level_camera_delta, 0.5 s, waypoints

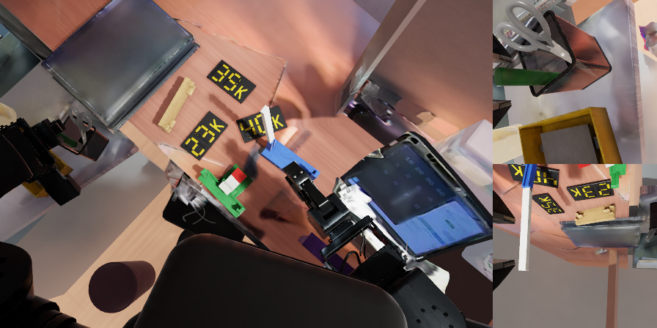R 87 636 110, -55 27 79, -19 -96 19, 38. L -447 763 232, -27 84 46, -86 0 -51, 39. Camera 853, 0 98 20, 100 0 0

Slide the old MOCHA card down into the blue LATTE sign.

R500500500500500500501 L599481544476477508539
